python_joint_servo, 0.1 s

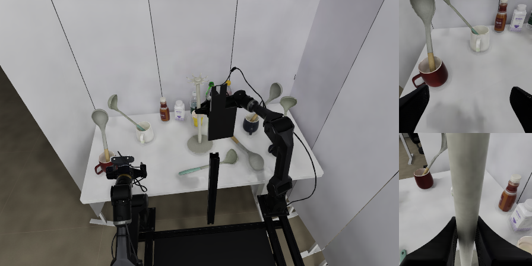R joints 20 102 -85 68 52 -87, 385 5 251, 23 89 -40, 96 -27 -4, 18. L joints 0 0 -31 6 62 -1, 110 326 214, 88 7 -47, 3 -100 -9, 100. Camera -544 105 1044, 69 -8 -71, -12 -99 0
right.servo_j([0.342, 1.788, -1.488, 1.184, 0.913, -1.519])
right.gripper.move(0.018)
left.servo_j([0.000, -0.005, -0.536, 0.105, 1.082, -0.017])
left.gripper.move(0.100)

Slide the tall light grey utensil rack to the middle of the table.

right.servo_j([0.278, 1.803, -1.477, 1.250, 0.949, -1.622])
right.gripper.move(0.000)
